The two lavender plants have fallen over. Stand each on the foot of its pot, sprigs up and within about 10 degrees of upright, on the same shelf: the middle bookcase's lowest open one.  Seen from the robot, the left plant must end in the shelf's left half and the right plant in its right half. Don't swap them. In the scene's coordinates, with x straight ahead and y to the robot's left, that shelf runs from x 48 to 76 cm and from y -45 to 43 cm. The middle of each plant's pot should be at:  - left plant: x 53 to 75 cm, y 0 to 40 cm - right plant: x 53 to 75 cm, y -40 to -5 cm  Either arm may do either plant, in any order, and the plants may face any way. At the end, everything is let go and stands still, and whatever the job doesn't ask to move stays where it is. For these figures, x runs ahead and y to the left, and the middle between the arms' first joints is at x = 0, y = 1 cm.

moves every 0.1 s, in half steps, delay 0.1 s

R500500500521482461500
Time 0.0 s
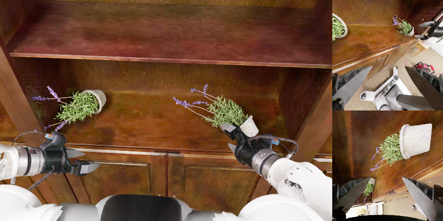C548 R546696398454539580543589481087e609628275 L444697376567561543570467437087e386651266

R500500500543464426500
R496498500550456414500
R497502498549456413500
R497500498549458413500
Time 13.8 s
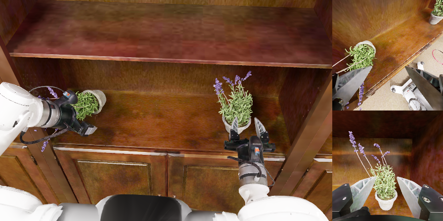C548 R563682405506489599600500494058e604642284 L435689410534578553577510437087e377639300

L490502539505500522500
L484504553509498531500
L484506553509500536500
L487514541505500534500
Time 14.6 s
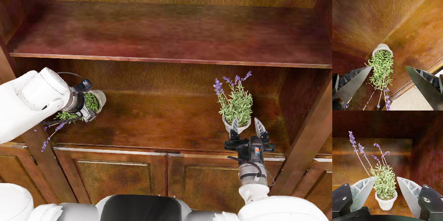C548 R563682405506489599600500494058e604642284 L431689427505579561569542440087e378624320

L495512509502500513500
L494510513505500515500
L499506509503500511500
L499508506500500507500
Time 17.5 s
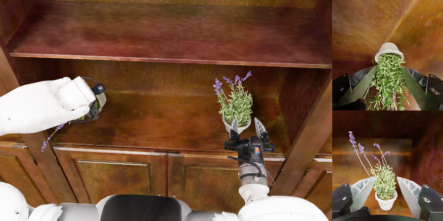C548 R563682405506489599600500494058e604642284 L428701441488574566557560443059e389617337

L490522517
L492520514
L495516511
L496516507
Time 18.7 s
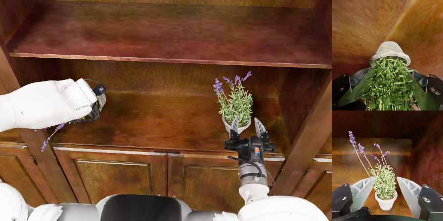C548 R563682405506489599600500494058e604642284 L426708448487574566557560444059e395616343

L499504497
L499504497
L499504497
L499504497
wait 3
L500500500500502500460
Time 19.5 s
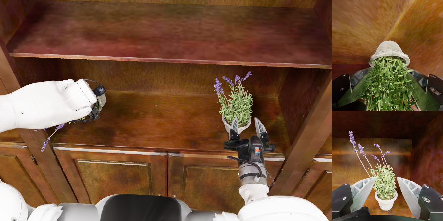C548 R563682405506489599600500494058e604642284 L427708447487574566557560443059e395616343

L500500500500502500460
L500498500500500500460
L502496501501500498474
L502498501501500498476
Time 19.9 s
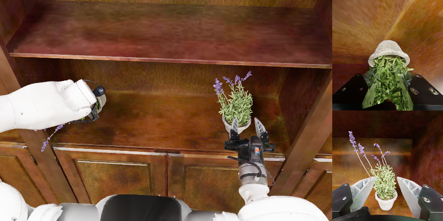C548 R563682405506489599600500494058e604642284 L426709447487574566556560443025e395616343

L501498503500500500476
L501498503500500500476
L500478496501510498490
L500458488501518498490
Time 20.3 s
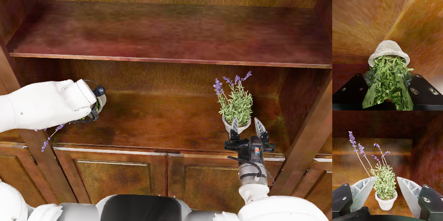C548 R563682405506489599600500494058e604642284 L427708447489575565556559442025e394615342

L495454481501520498490
L502462473501522498490
L500472474500520500490
L500478481501520498490
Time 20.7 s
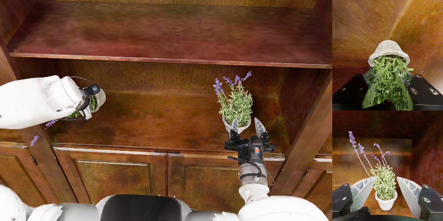C548 R563682405506489599600500494058e604642284 L427700443499575567548559435025e387609336

L501488491503548530490
L495496497504572563490
L499502497502582577490
L498504496502582577490
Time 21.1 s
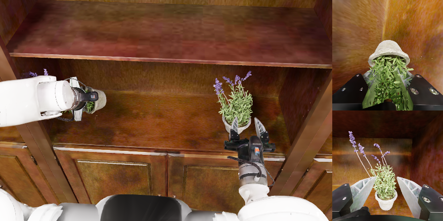C548 R563682405506489599600500494058e604642284 L427698442505574567501567426025e386603334

L493504496505582576490e518466513
L493504496505582576490e517470510
L495502497503580575490
L497498501505580576490
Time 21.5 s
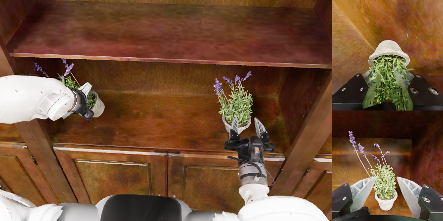C548 R563682405506489599600500494058e604642284 L427698441505574567428549451025e391594338

L493500500505580576490
L494504499502582577490
L493500500502548546490e516484508
L492498502502512513490e495502497
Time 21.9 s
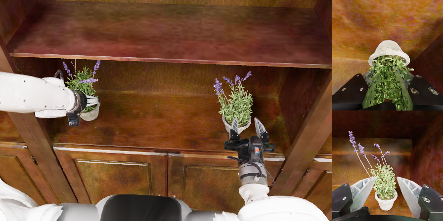C548 R563682405506489599600500494058e604642284 L428698441504575566400503503025e398586342

hold
hold
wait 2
L500504500
L500508500
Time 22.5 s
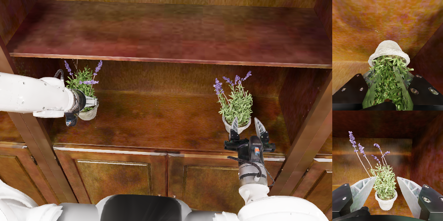C548 R563682405506489599600500494058e604642284 L427698441504575567400501505025e398586341

L499510502
L501510503
L501510503
L501510503
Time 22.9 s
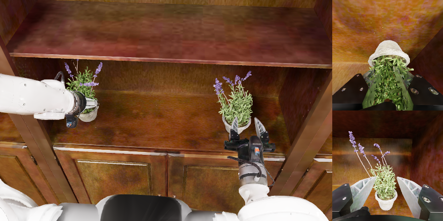C548 R563682405506489599600500494058e604642284 L427700441504575566400501505025e398587342

L501508503
L501508503
L502510501
L500510500
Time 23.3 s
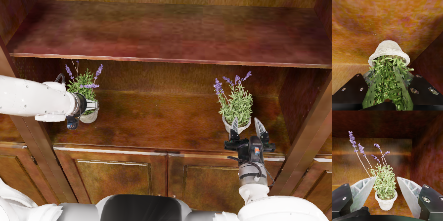C548 R563682405506489599600500494058e604642284 L427702441504575566400501505025e399589343

L501510503
L501510503
L500500500
L500500500
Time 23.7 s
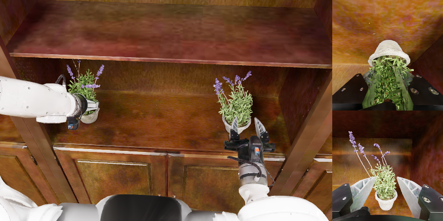C548 R563682405506489599600500494058e604642284 L427703442504574567400501505025e399590344

hold
hold
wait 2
L500502500501500498534
L500500500501500498534
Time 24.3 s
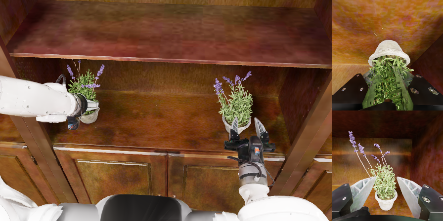C548 R563682405506489599600500494058e604642284 L427703442504574567400501505027e399590344

L498502499500500500528
L498500499500500500508
hold
hold
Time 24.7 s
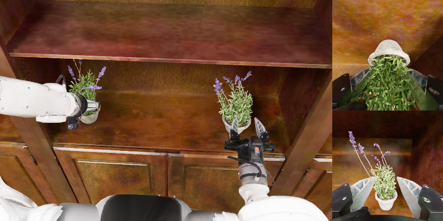C548 R563682405506489599600500494058e604642284 L427703442504574567400501505057e398589343

hold
L497482467
L495462436
L498448412
L499442401
L499440401
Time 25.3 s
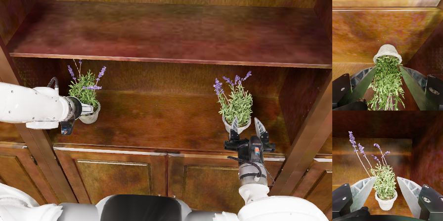C548 R563682405506489599600500494058e604642284 L426695429504574567400501505057e392583334

L497442405
L501466442e464494440
L504492479e481508477
hold
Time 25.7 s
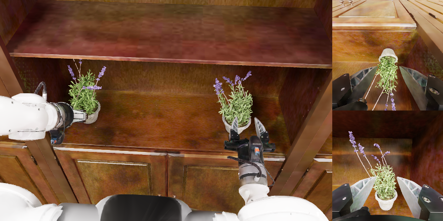C548 R563682405506489599600500494058e604642284 L425686415504574567400501505057e384577320

hold
hold
hold
hold
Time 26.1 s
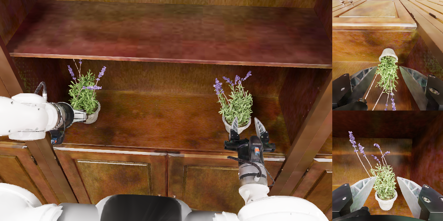C548 R563682405506489599600500494058e604642284 L425686415504574567400502505057e383578319

hold
hold
hold
hold
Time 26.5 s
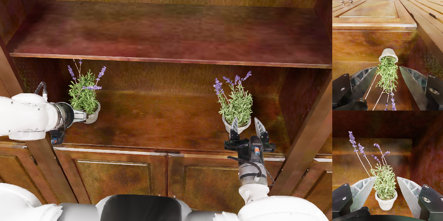C548 R563682405506489599600500494058e604642284 L425686415504574567400502505057e383578319

hold
hold
hold
hold
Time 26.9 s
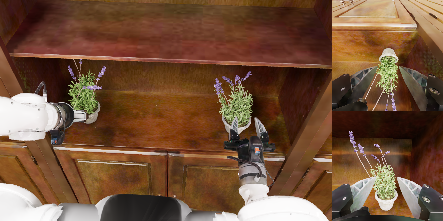C548 R563682405506489599600500494058e604642284 L425686415504574567400502505057e383578319

hold
hold
hold
hold
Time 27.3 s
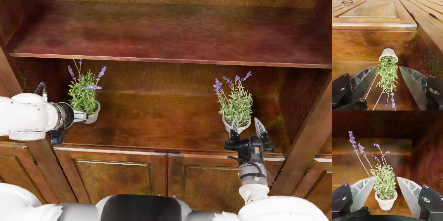C548 R563682405506489599600500494058e604642284 L425686415504574567400502505057e383578319

done
